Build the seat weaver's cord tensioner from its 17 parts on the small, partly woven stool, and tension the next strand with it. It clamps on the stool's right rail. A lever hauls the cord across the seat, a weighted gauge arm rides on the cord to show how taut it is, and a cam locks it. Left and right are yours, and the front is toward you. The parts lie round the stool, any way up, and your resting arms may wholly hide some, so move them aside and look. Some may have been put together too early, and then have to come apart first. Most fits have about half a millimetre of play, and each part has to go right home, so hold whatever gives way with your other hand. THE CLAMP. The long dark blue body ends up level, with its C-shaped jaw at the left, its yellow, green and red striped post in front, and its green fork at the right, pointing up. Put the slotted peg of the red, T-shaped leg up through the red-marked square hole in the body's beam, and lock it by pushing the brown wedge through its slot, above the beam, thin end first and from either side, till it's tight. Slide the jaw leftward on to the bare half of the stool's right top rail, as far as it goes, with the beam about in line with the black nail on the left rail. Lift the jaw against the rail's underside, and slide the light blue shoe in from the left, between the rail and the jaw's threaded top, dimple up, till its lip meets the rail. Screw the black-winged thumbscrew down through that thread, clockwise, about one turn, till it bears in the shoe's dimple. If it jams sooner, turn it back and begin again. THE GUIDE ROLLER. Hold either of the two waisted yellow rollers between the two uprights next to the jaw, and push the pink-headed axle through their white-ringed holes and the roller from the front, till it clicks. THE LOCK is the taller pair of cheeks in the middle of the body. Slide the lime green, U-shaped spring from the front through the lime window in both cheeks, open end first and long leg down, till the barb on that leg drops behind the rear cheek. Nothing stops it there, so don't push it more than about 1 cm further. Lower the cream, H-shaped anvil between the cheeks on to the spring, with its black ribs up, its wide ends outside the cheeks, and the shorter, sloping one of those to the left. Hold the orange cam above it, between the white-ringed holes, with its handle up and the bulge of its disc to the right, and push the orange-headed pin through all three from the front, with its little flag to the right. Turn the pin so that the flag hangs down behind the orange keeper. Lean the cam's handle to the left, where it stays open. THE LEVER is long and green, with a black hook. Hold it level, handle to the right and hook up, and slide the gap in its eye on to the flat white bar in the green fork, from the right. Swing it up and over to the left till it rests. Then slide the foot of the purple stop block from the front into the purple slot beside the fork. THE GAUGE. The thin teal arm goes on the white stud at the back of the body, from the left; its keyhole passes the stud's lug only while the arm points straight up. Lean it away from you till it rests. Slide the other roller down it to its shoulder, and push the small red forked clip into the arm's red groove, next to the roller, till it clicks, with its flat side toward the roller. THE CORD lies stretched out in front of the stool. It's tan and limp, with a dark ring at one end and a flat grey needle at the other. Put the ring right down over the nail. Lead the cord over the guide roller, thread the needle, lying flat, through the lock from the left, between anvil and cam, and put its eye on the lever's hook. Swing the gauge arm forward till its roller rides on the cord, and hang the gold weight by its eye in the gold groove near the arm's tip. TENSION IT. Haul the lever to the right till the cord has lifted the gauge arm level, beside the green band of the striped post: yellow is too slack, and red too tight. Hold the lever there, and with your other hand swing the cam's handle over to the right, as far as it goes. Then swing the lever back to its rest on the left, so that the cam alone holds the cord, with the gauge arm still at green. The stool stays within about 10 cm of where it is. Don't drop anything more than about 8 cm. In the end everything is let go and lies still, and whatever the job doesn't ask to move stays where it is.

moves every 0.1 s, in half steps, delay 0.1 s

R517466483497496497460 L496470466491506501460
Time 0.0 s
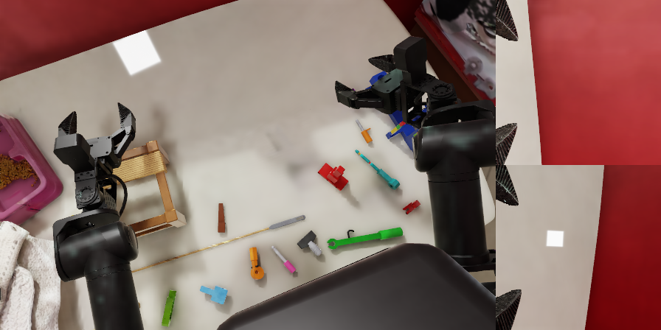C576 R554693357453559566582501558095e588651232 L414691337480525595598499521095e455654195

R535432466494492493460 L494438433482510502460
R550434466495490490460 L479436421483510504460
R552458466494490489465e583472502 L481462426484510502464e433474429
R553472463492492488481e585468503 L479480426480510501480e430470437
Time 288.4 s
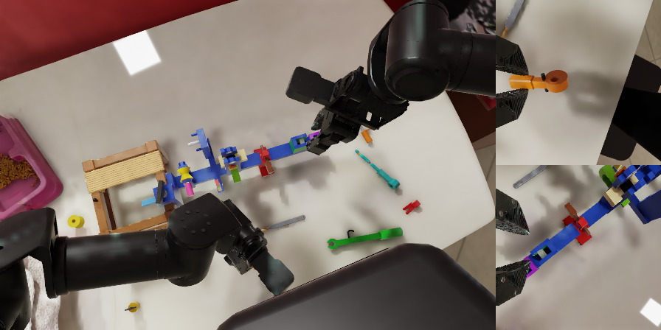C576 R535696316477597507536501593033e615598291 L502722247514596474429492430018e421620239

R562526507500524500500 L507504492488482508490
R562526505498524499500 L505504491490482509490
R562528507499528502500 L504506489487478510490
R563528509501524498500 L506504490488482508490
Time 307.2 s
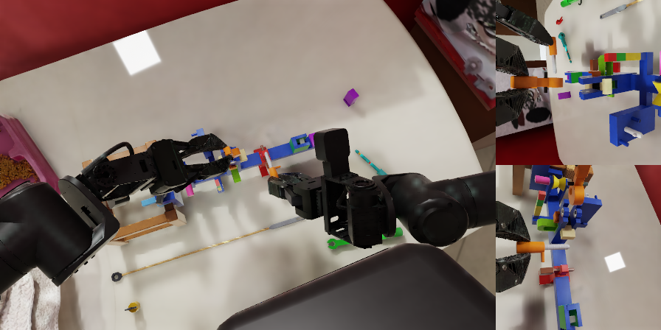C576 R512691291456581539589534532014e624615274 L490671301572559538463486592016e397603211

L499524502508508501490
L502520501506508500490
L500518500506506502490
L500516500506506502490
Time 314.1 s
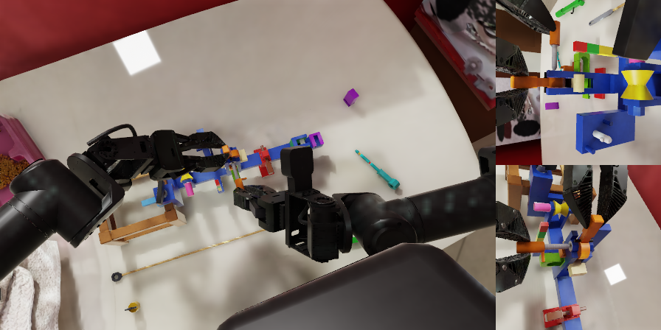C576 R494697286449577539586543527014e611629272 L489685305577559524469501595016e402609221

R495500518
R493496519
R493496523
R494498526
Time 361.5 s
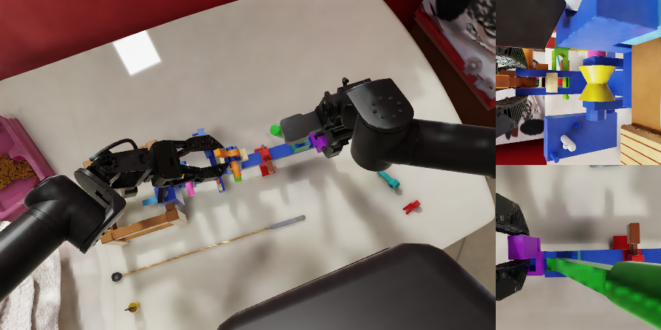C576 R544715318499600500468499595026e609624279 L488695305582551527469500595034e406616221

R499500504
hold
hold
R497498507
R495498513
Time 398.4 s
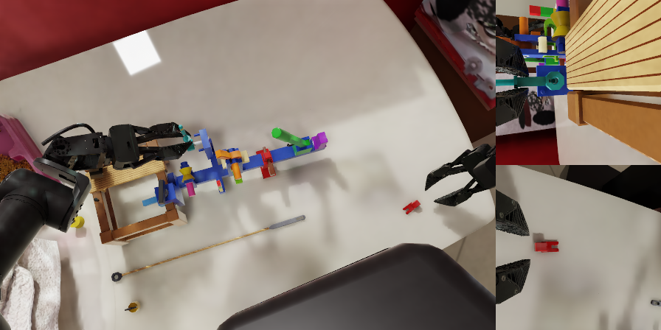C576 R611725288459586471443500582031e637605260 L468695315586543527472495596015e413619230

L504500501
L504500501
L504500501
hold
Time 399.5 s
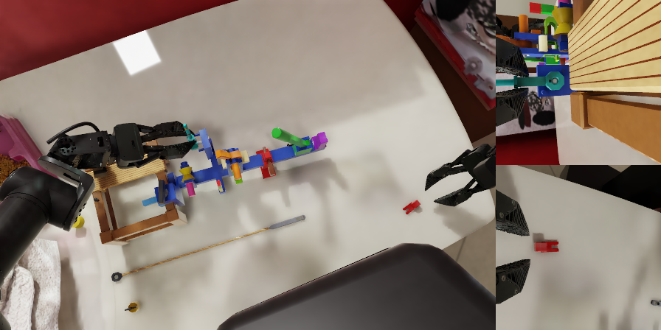C576 R611725288459586471443500582031e637605260 L470695316586543527472495596015e413619231

L514500503
L516502504
L507502503
L502500501
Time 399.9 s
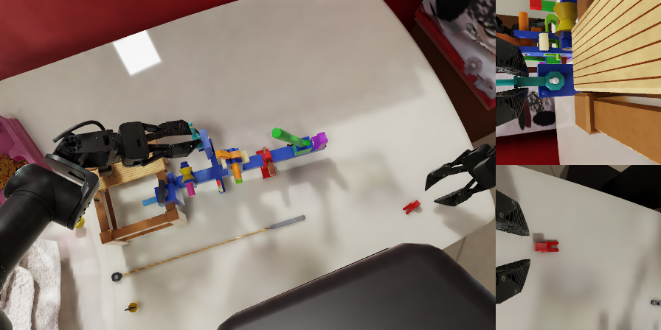C576 R611725288459586471443500582031e637605260 L472695316586543527472495596015e413619231

hold
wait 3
L498502506485500494490
L496502509470500488490
L495502513466500489490
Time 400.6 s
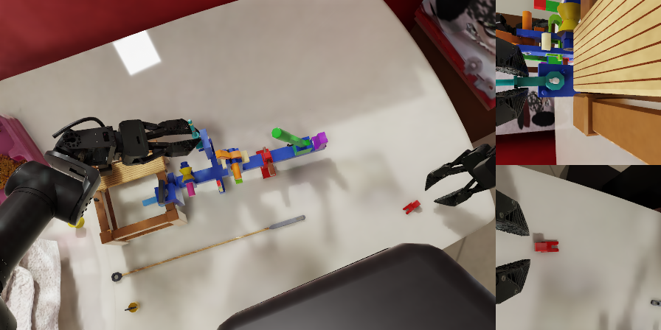C576 R611725288459586471443500582031e637605260 L472695317588542523472507596015e416619234

L495504513465500491490
L497504507478500496490
L499502504494500500490
hold
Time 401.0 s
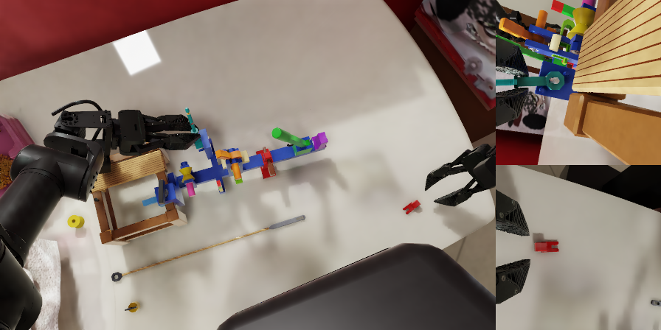C576 R611725288459586471443500582031e637605260 L472696319590541516473523593015e421620239

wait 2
L498502499500500500519
L498500499500500500519
L500500500500500500516
L501500498500500500507
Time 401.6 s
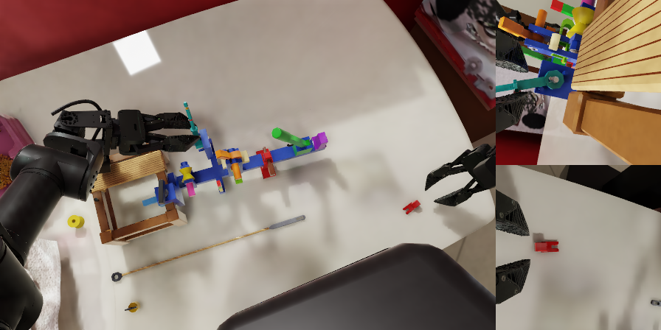C576 R611725288459586471443500582031e637605260 L472696319590542516472523593031e421620239

hold
hold
hold
hold
L484484496
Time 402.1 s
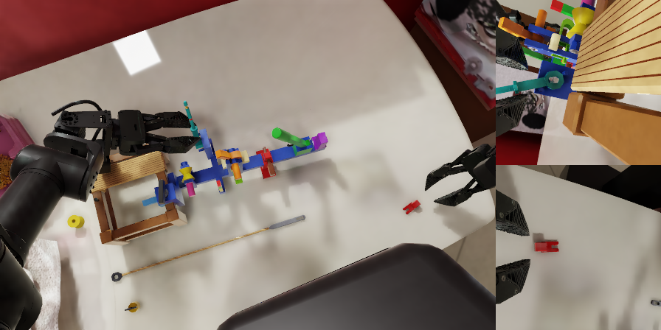C576 R611725288459586471443500582031e637605260 L472696319589542516472523593032e420620239

L468468494
L452446496
L452436496
L470456499
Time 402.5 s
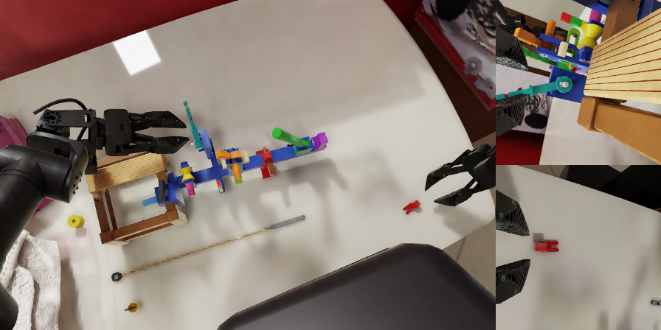C576 R611725288459586471443500582031e637605260 L465689317589542516472524593032e415616236

L490482503
L504496501
hold
hold
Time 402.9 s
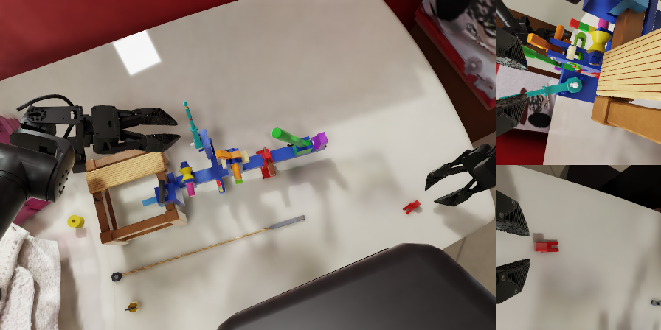C576 R611725288459586471443500582031e637605260 L463685317589542516472523593032e410612233

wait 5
L484482496494486500513
L469464490487472501513
L457468479484468502510
L466480478485468501500
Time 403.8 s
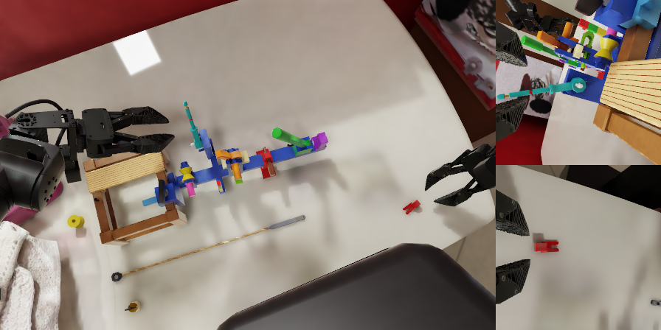C576 R611725288459586471443500582031e637605260 L458682317586544526459529587043e405607228

L469494475485468501500
L469498475484468502500
L467502474482468502500
L469502475483466500500
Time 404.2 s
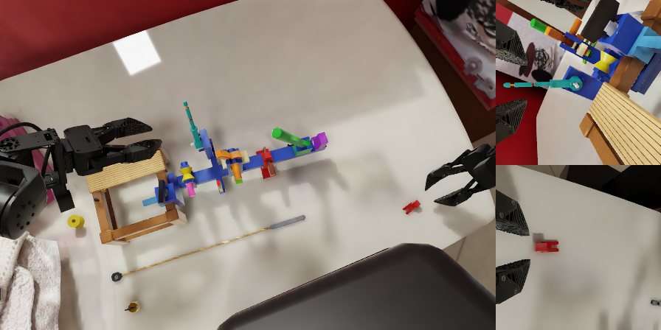C576 R611725288459586471443500582031e637605260 L451681312576549542438539568045e397600214

L466506476484466502500
L467508474484468502500
L467506474485468501500
L467508474484466502500
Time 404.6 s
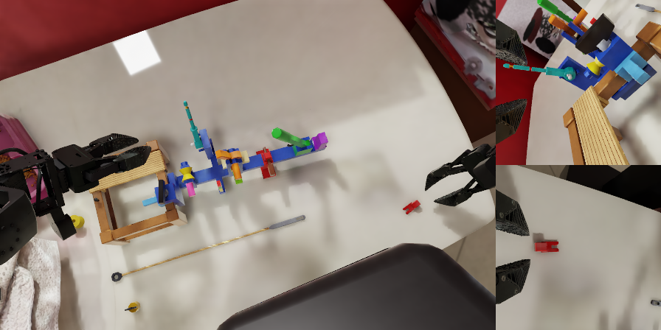C576 R611725288459586471443500582031e637605260 L444683308563556554423545545045e393596204

L467510474482466502500
L468510473483468500500
L465510474485468501500
L467514474484466502500
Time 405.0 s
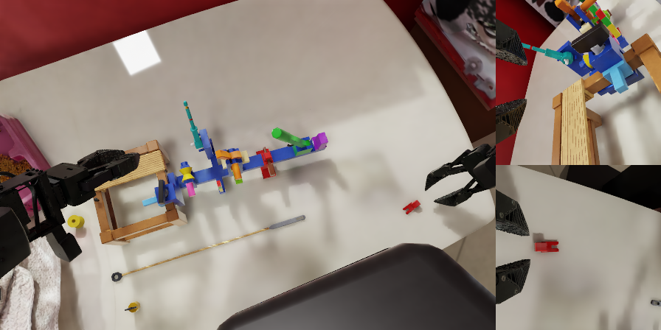C576 R611725288459586471443500582031e637605260 L438685304550563560415547522045e392594197

L468514473482466502500
L468514473482468502500
L466516472484468502500
L468516473485466501500
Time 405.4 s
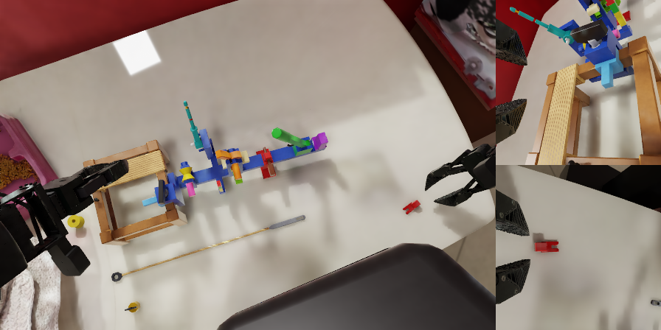C576 R611725288459586471443500582031e637605260 L430687299534571562412547494045e392591192

L468518473483466500500
L468518473482466502500
L465518474484466502500
L468518473484468502500
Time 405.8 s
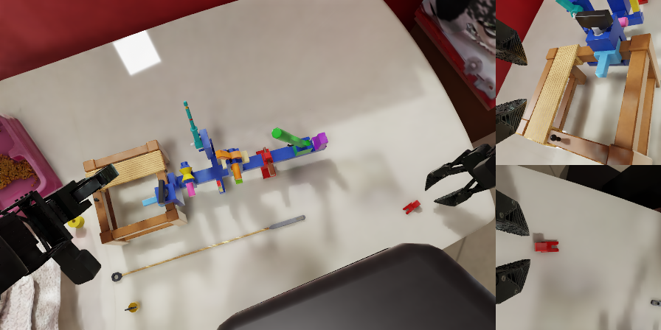C576 R611725288459586471443500582031e637605260 L423691295517579559416543466045e392591188

L466520472484466502500
L468520473485466501500
L467522470483466500500
L466522472482466502500
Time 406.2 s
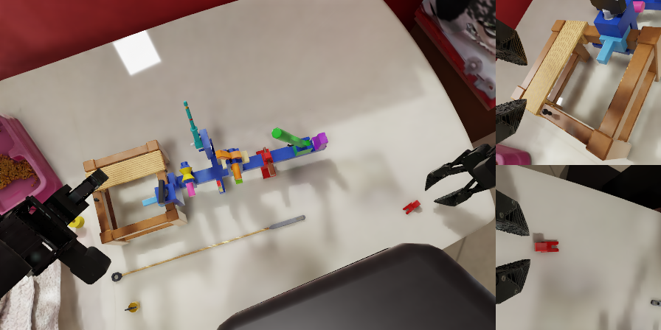C576 R611725288459586471443500582031e637605260 L415695288500586550429536439045e392591188

L469522475484466502500
L471524476485468501500
L470526473483468500500
L467526474482466502500
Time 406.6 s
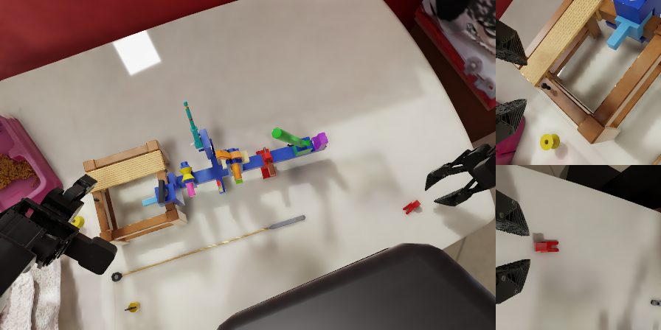C576 R611725288459586471443500582031e637605260 L408699283489592538447526420045e392593190

L466526476484466502500
L469528475484466502500
L467532474484466502500
L466534476484466502500
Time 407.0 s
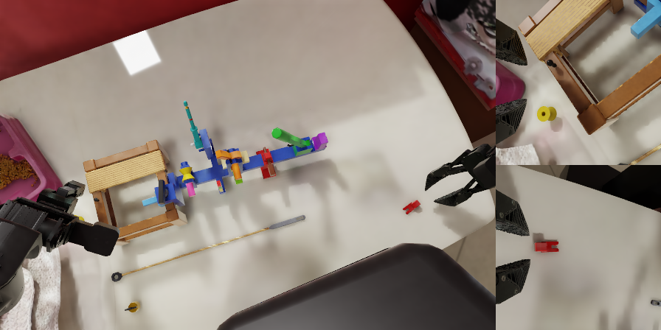C576 R611725288459586471443500582031e637605260 L401704278479595523469515406045e393596195

L464540476482466502500
L467540479484470502500
L479526488490480503500
L486524492495488502500
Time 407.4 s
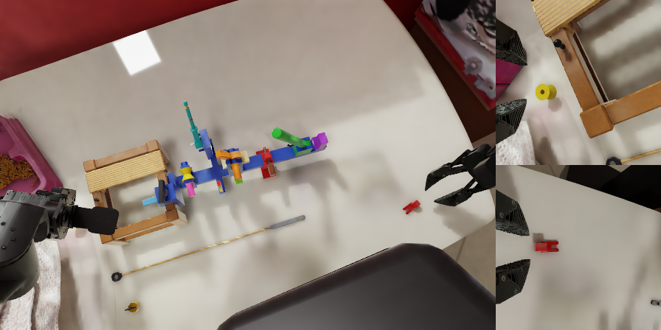C576 R611725288459586471443500582031e637605260 L396711274475597509487505401045e394599201

L485528494496490500500
L486528492496490500500
L488522493497492501500
L493518497497494501500
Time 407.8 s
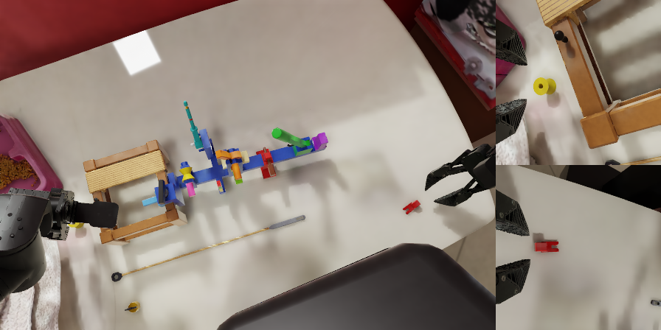C576 R611725288459586471443500582031e637605260 L393716273474597504494502400045e395602204

L493516497
L493516495498496499500
L492516493498494499500
L493516495497494501500
